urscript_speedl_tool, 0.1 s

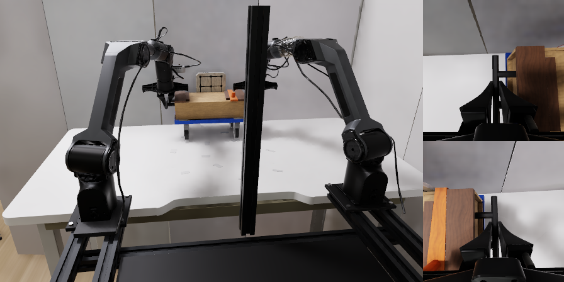R 159 346 1181, -5 90 44, 100 0 10, 12. L -169 345 1148, -5 90 43, 99 0 10, 12. Camera 475, 0 40 92, 100 0 0

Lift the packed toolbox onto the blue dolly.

speedl(in_tool([-0.008, -0.006, 0.006, -0.05, -0.06, -0.07]), a=5) # right
rq_move(190) # right
speedl(in_tool([-0.001, -0.005, 0.001, 0.02, 0.01, 0.01]), a=5) # left
rq_move(192) # left
